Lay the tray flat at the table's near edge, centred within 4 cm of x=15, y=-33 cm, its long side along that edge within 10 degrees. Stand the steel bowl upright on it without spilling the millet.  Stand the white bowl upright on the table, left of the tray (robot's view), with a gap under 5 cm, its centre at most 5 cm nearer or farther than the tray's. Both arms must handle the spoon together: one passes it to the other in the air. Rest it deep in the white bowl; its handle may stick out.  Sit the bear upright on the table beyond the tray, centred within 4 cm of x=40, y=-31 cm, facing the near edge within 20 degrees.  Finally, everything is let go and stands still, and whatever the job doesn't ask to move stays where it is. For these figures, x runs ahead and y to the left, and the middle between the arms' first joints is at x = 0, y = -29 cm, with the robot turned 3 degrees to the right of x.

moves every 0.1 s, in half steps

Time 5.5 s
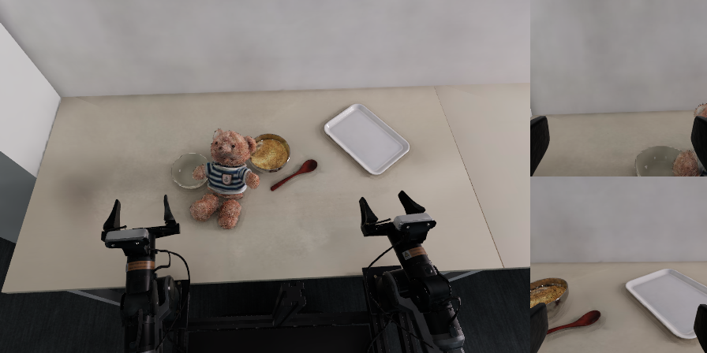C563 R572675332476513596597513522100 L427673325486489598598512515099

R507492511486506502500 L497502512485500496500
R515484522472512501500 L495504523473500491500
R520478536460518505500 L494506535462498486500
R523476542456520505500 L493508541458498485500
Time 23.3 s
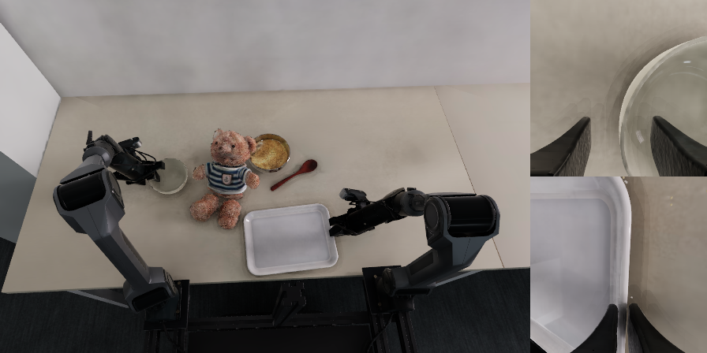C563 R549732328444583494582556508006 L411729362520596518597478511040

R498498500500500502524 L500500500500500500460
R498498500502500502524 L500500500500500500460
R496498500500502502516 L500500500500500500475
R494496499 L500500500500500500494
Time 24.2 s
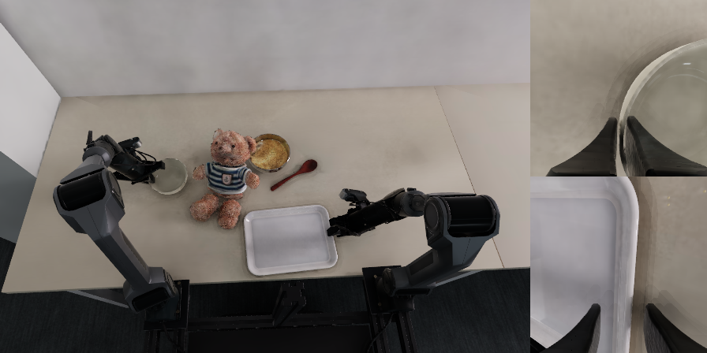C563 R549732328445583494583556509029 L411729362520596518597478511005

R511474505
R523452509
R521438526502504496500 L496472502
R515436539501504492500 L493446505500502500496
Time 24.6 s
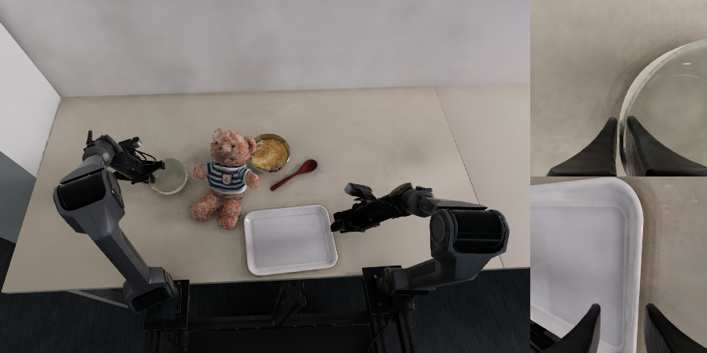C563 R551725330444583495582556506029 L411728362520596518597478510005

R492450553501510490500 L483428492500512500496
R473464562501512490500 L475418477500520502496
R461476567503514488500 L470438451502530502496
R460480571505516487500 L468462431502538504496
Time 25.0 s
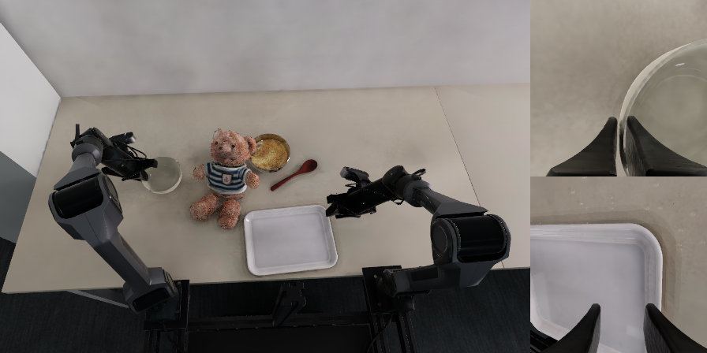C563 R546718339447585499585553500029 L408720359522596516597478499005

R463484577504520485500 L483480419502544502496
R463482577504522483500 L498490412500548502496
R463480579506522483500 L520490415500548502496
R463480581506524481500 L537486419500550502496
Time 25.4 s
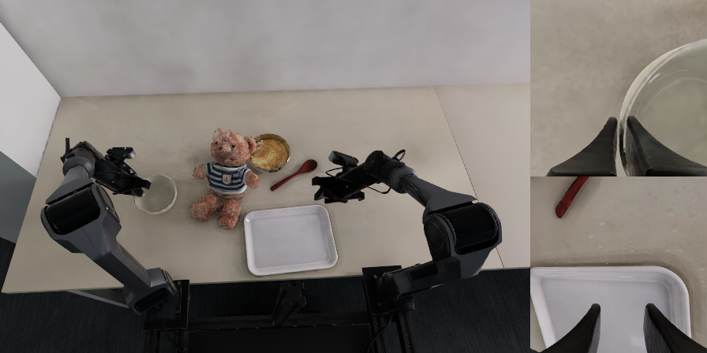C563 R540715349453588504588547490029 L408719345525596510594478475005

R463478581506524481500 L550484430500546500496
R463478583506526483500 L557482437500544500496
R463476583506526483500 L566482442500542500496
R463476583506524483500 L570482444500540500496
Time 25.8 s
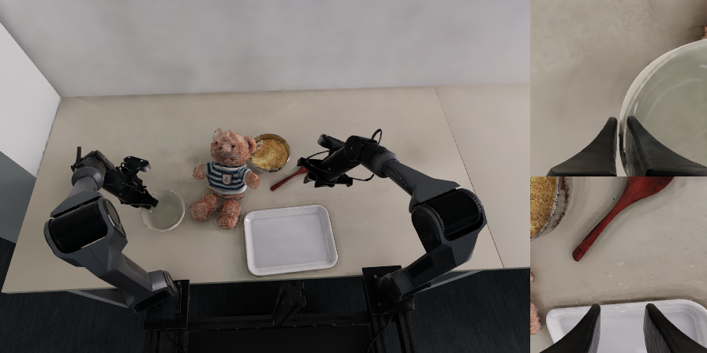C563 R533711361462592510589539478029 L418718336527596505586479453005

R465476577504524483500 L572484447498538500496
R466476570504522483500 L573484451498534500496
R471480560502520484500 L575486455498532500496
R472482556502518486500 L578488457498530500496
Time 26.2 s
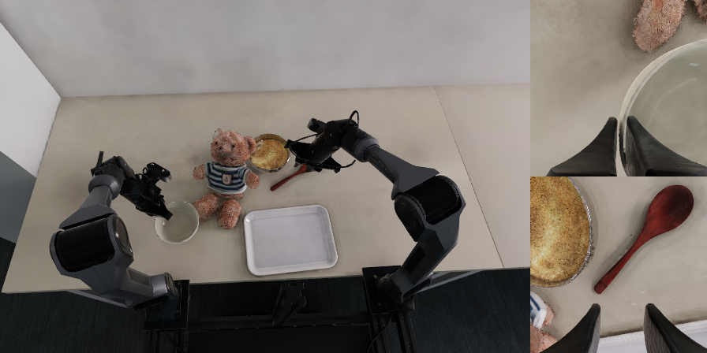C563 R528707371472595514589531467029 L430717329527596500575479437005

R478484551503516488500 L578490461498526500496
R481484546503514490500 L578490463498522500496
R483486540503510490500 L579494469500518500496
R484488536503508492500 L579498473500516498496
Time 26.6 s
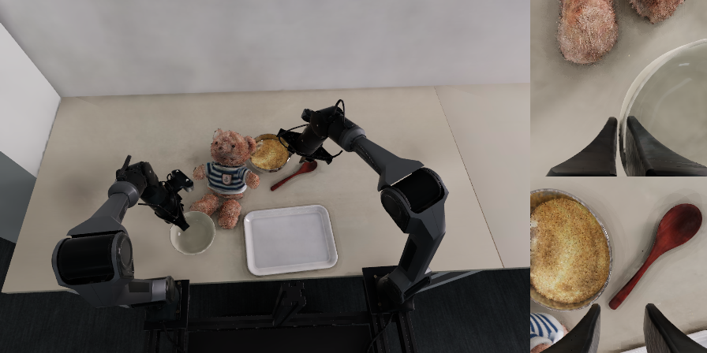C563 R525705377478596515587526459029 L443716323526596495564478426005

R491492527503506494500 L574512477500514498496
R496494519504502496500 L565520484502510498496
R500496514 L543514491502506498496
R501496512506498497500 L530520495
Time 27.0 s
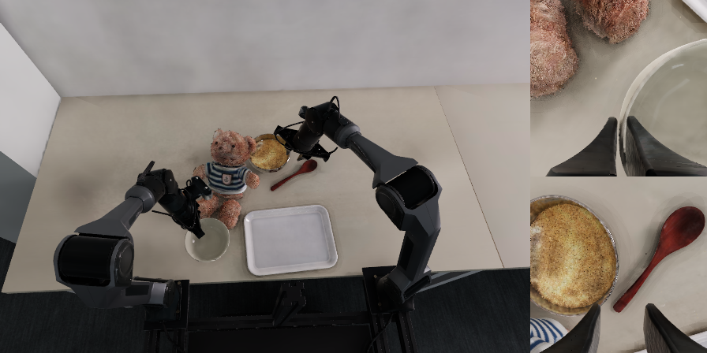C563 R524705378480597515587525457029 L452719321526596493558479421005

R501496512506500497500 L524526495500502498496
R501496512506500499500 L520528496
R499496510 L516526496
R497498508 L510522499
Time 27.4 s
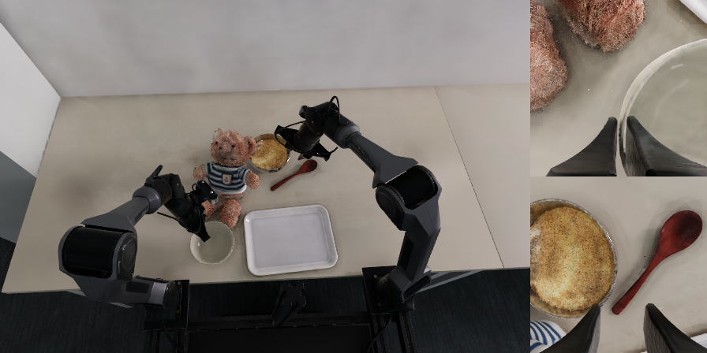C563 R524705379481597516588524458029 L455724320526596493557479421005

R497498508 L508518499
R499498506 L506516497
L506516497
L506516497
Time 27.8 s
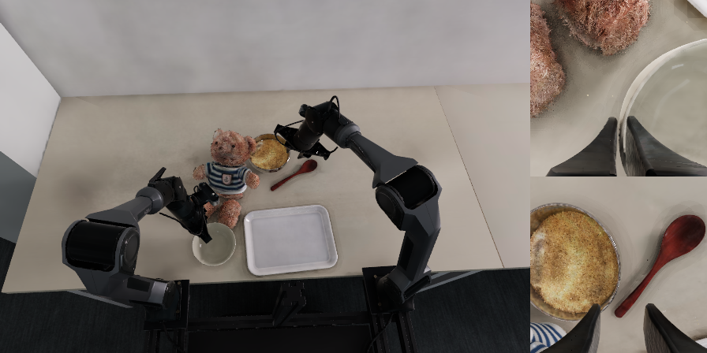C563 R524704379480597517587525458029 L456727320526596494558479421005

L504516498
L504512498
L504506498
hold
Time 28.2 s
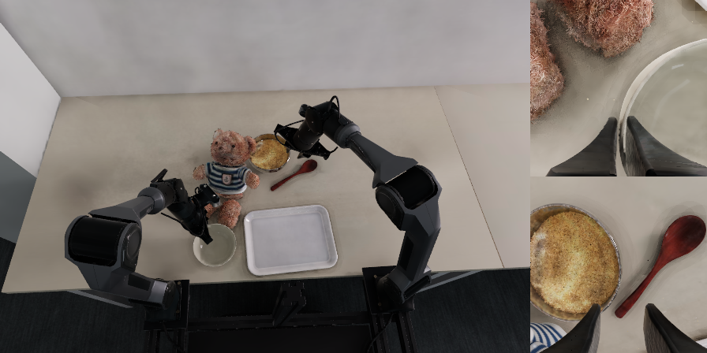C563 R524704380480596517587525458029 L456728320526596494558479421005

hold
hold
R493520507495500493509 L502500498498502500538
R485542514490500485509 L502500498498502500538
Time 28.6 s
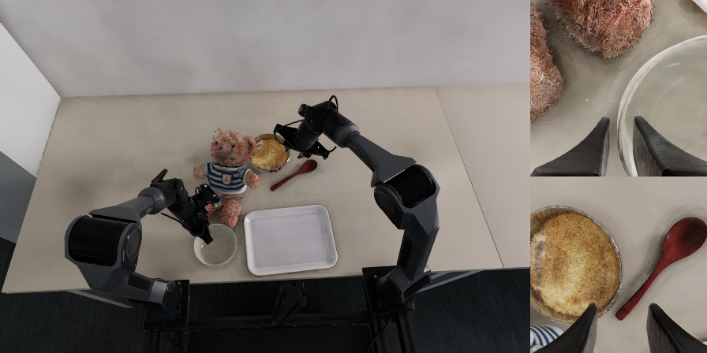C563 R523706381482597517588524458035 L456729320526596494558479421024

R485554514488500483505 L500500498498500500526
R489558509486500484500 L500498498498500500507
R495550505491500489500 L494472503
R496540502495500493500 L489450507
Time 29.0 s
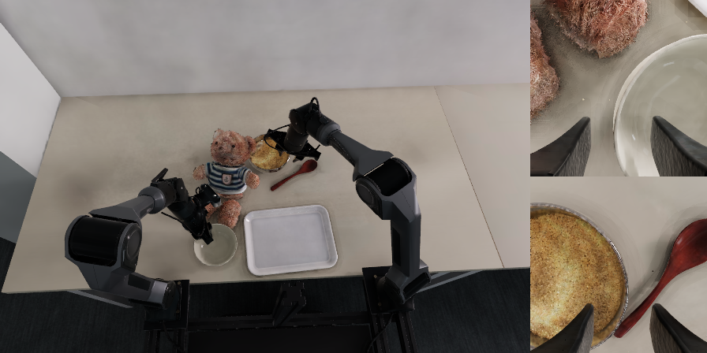C563 R521715382489599511589515458037 L456727320527596492557477421040

R500528500 L487444510
R498520504 L483446512
R498516502 L485454510
R500516500 L485460510
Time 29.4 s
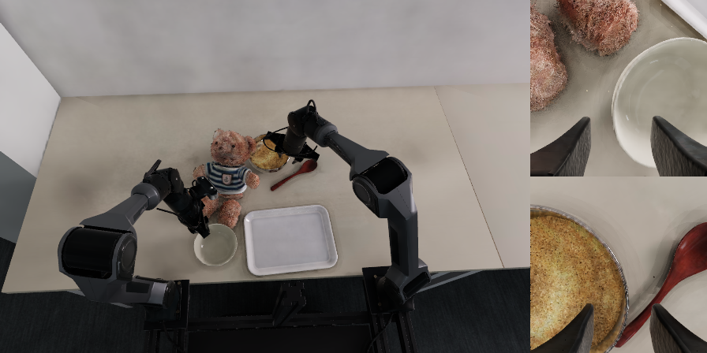C563 R520718383490599511589514457037 L455719321528596491556476421040

R502516500 L487464510
R502514500 L487470510
R502512498 L489472509
R502510498 L489480507
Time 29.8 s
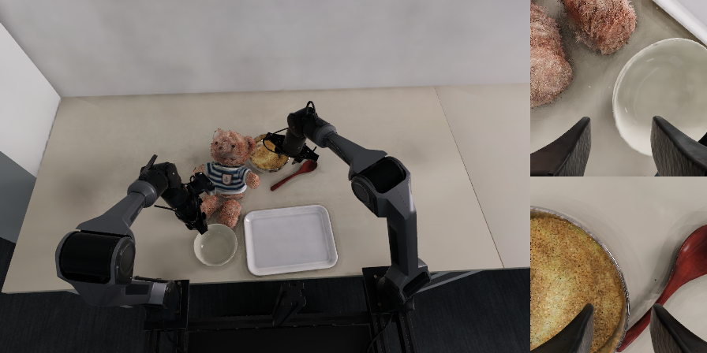C563 R520720383490599511589514457037 L455715322528596491556476421040

R502514498 L491486505
R502518500 L491490505
R502522500 L493492505
R502516498 L493492505
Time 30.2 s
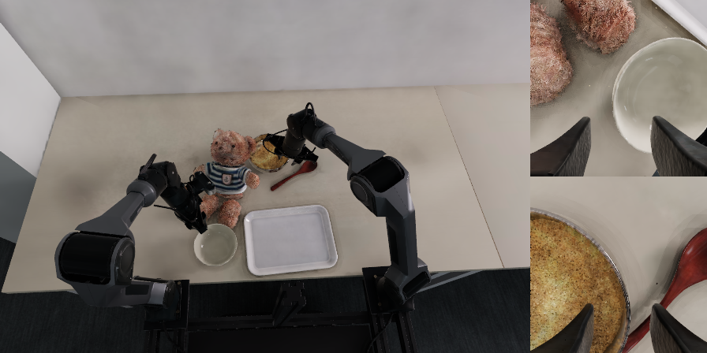C563 R520722384490599511589514457037 L454715322528596491556476421040

R502510498 L493492505
R502506498 L495494505
R502504498 L496496502
R502504498
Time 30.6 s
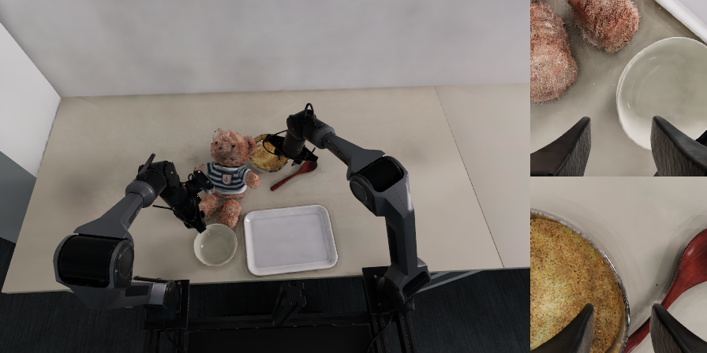C563 R520722384490599511589514457037 L454714323527596492557478421040

R502504498
R502504498
R502502498
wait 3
R502500500500500500462 L500496518511510507529
R502502498498500500462 L498490536520518514529
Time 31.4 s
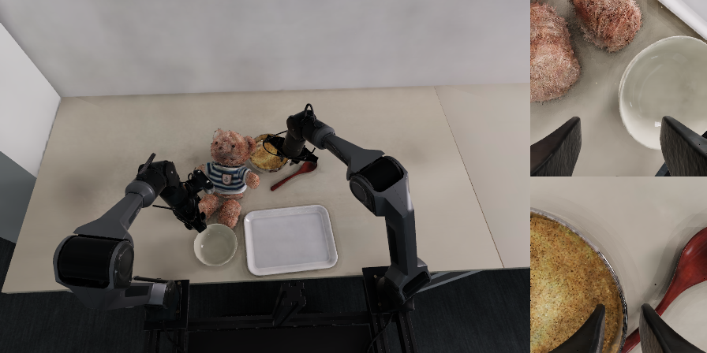C563 R520723383490599511589513457016 L453714323525597493555480419061

R500500500500500500478 L498486553528526519515
R500500500500502502492 L501484560533528520500
R500500500500502502493 L501482564535528520500
R500500500500500500493 L501482564537528520500
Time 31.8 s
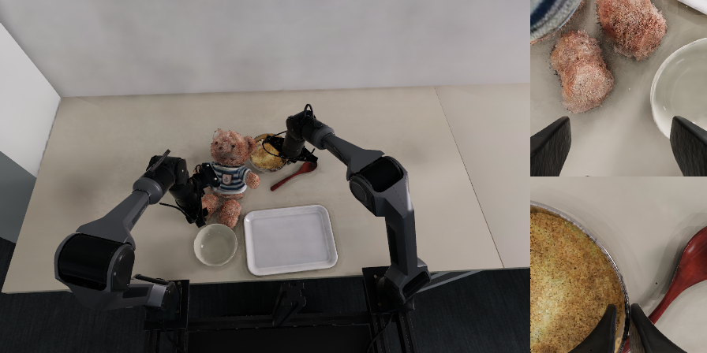C563 R520723383490599511590514458008 L452711332513599505543499410069

R513478494 L501482564537530520500
R527454487 L502482566537530520500
R547442474 L504480568537530520500
R559432471 L504478568537530520500
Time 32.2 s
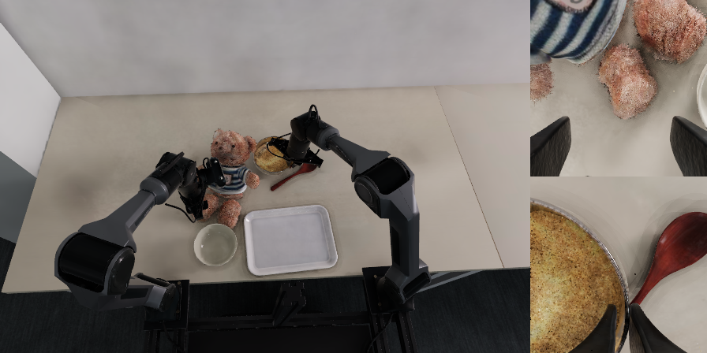C563 R526721379493599507590510457008 L452708342504598521526520406069

R565432470505498505493 L506480568534530518500
R561436473509496507493 L508482566532528516500
R557444467511494509493 L509484559530526515500
R552452464511494509493 L508486553526524513500
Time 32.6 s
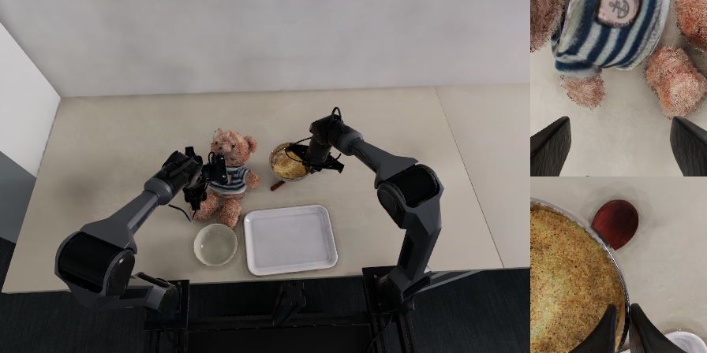C563 R538716370494600505591507459008 L451704351498593537509537408069

R541456457511492509493 L510490547521520510500
R535460452511488509493 L509494543519518508500
R516464444511482509493 L512498531515512504500
R501470437511478509493 L512502519508508501500
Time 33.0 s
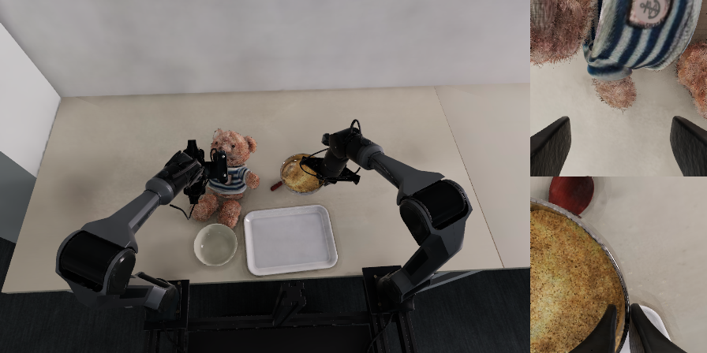C563 R546714359493600504593508465008 L451702357497589546501546411069

R484474435511474509493 L511506509
R472478433511472511493 L511508505
R466478431509470511493 L511510505
R464478432509470511493 L509510505
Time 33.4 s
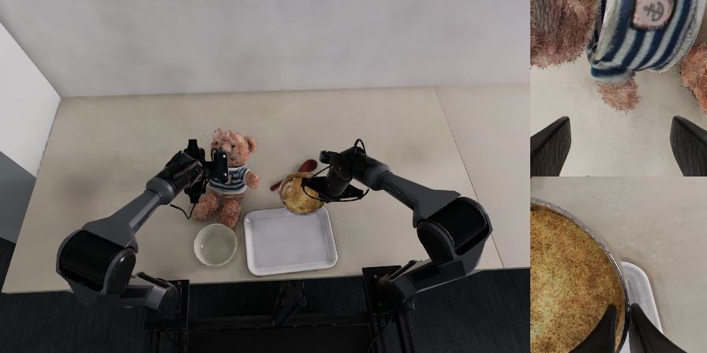C563 R544714345492600504598509481008 L451702358498588547500547412069

R464476432509470509493 L508508503
R462476432509470509493 L504506502
R464484436507472509493 L502504500
R467490443507474509493
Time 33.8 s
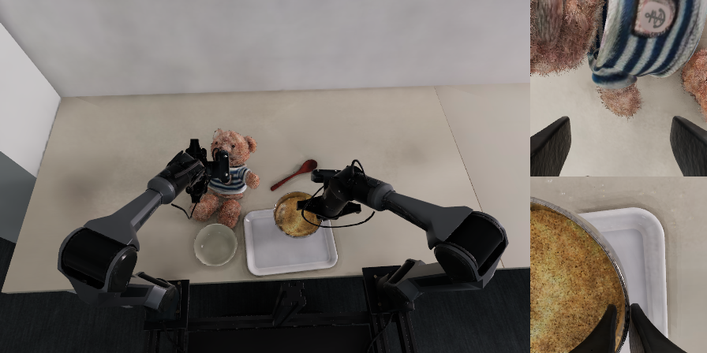C563 R539714332491600502600509498008 L452703358499588547500547412069

R474490467507482509493
R476498481507488509493
R474504487507490511493
R477504493507492511493
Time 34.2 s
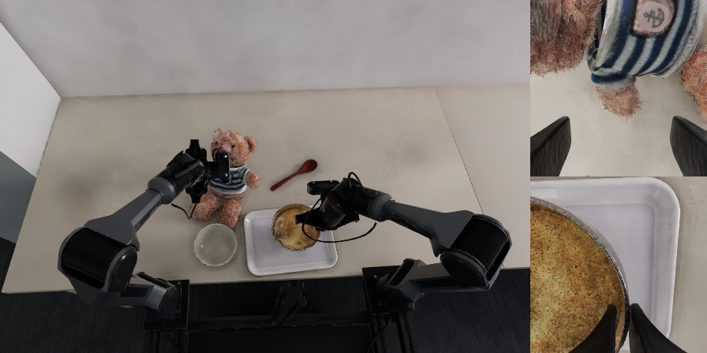C563 R538717326491600501599509506008 L452703358499588547500547412069

R477506497507494511493
R478504503507496509493
R478504505507498509493
R479504507505500509493
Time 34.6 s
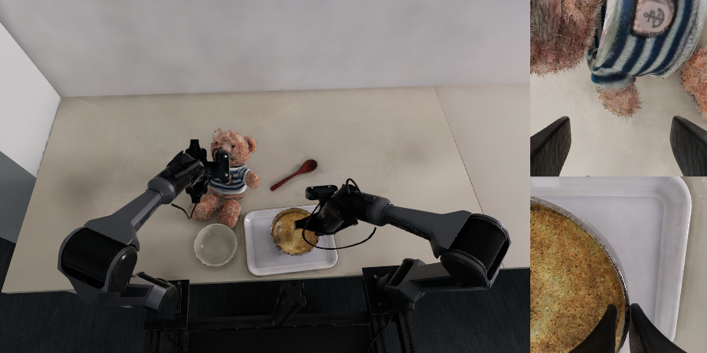C563 R537719325489599502599511509008 L452703358499588547500547412069

R481506508505500507493
R481506508503500508493
R481506508503500508493
R485504506503500508493
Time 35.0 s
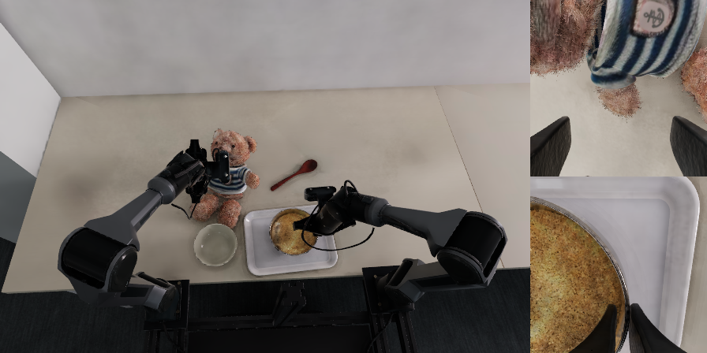C563 R536721325488599503599512509008 L452703358499588547500547412069

R489502505
R490500503
R490498503
R490498503
R490498503
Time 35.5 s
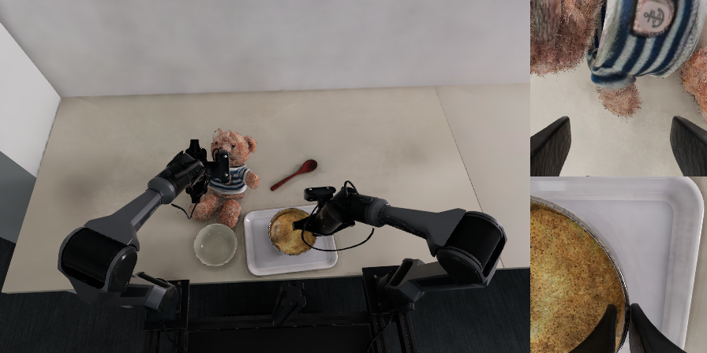C563 R535721325486599504599513509008 L452703358499588547500547412069

R492498503
R494498503
R494498503
R494498503
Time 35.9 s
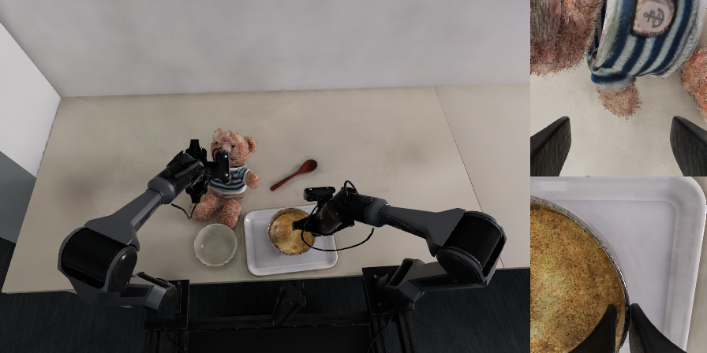C563 R535722325486599504599514509008 L452703358499588547499547412069

R496498502
R496498502
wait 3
R498498502500500500533 L497522510500504500500
R498498502500500500533 L495544523500506502500
R502500500500500498523 L494556531
R509504493498500496505 L490556535
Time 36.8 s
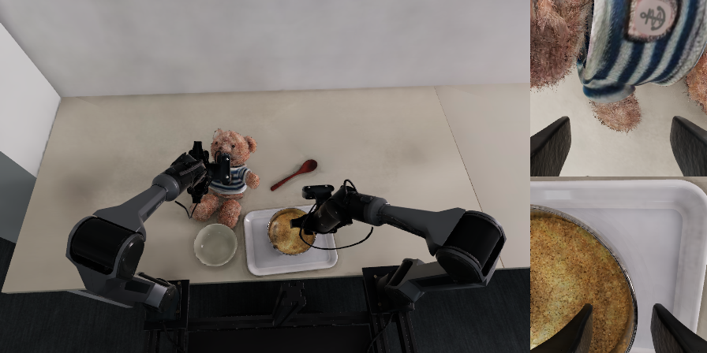C563 R533721327484599505598516509039 L452710361499589546495546411069

R513478494 L492548533
R516450498498504498500 L493542529
R512440521496518500500 L493538525
R511444543496530504500 L493534523
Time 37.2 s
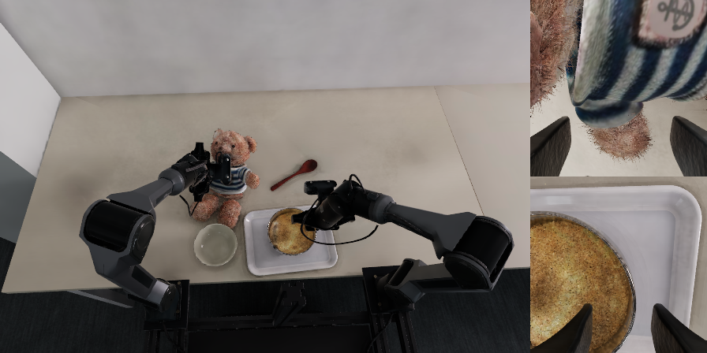C563 R534714328484599505599516505039 L451718365499589546495546412069

R505476562497540506500 L494530521
R498500571497546508500 L494526519
R493520575497550506500 L495514513
R487526580497552508500 L495504509
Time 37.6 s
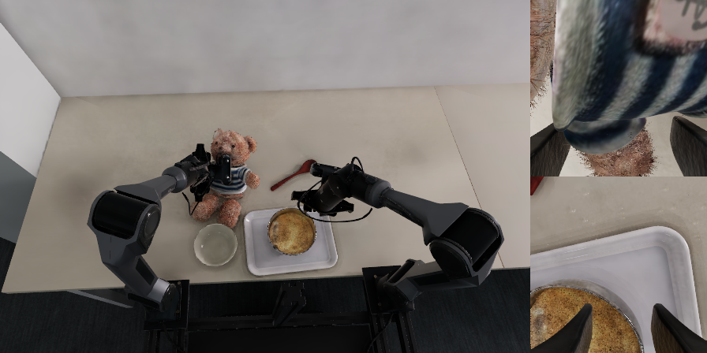C563 R535714340482598508596520480039 L451722367499589546495546411069

R485526582499552508500 L497498506
R484524584499552506500 L496496504
R484520584496552502500 L496496504
R484516584494552499500 L496496504
